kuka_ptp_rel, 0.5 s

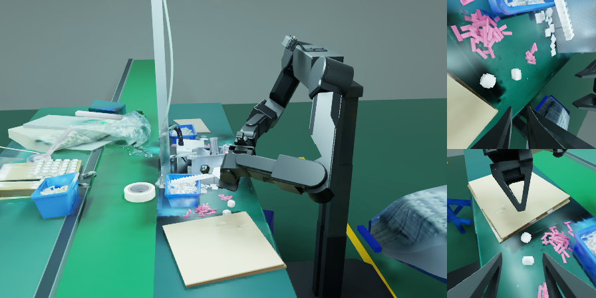R joints -14 34 60 -111 -29 6 27, 281 12 145, 34 81 -47, 92 -39 -1, 48. L joints 20 -41 -45 103 84 11 -65, 324 121 124, -6 -66 -75, -33 -69 64, 17. Camera 527 1781 877, -10 -93 -34, -99 11 0

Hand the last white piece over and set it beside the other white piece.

R: GRIP(48.8)
L: PTP_REL {A1 4.96, A2 1.28, A3 -8.27, A4 1.49, A5 -15.08, A6 0.77, A7 -2.77}
L: GRIP(27.4)
